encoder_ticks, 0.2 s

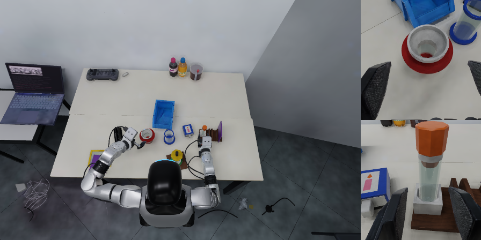R joints -11 -22 3 0 22 13 -5, 379 -199 56, 97 2 -23, 2 -100 0, 45. L joints -29 76 -14 -20 -73 47 -9, 324 166 134, 64 -46 -62, -59 -81 -1, 82. Camera -102 -35 1129, 48 -2 -88, 0 -100 2
1920,1796,2082,2044,2303,2192,1990,45,1719,2915,1892,1825,1222,2578,1946,82

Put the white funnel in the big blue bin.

1968,1786,2076,1965,2317,2217,1973,46,1649,2904,1849,1863,1243,2616,1905,83
